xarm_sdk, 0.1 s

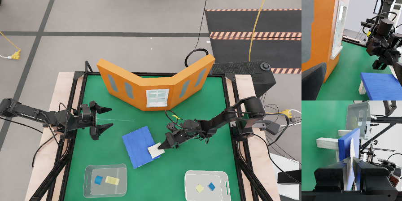R -102 -34 88, -40 87 -29, -13 26 96, 3. L 19 204 183, 22 -98 -3, -95 -22 22, 80. Camera -286 3 1023, 42 1 -91, 2 -100 -1
right.set_servo_cartesian([-101.5, -33.7, 87.7, 106.9, 0.2, -155.1])
right.set_gripper_position(29)
left.set_servo_cartesian([19.3, 204.0, 182.6, 98.4, -77.0, 4.3])
left.set_gripper_position(850)

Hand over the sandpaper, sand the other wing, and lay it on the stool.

right.set_servo_cartesian([-101.7, -33.3, 100.0, 107.0, 0.1, -155.1])
right.set_gripper_position(6)
left.set_servo_cartesian([19.3, 204.0, 182.7, 98.3, -76.9, 4.4])
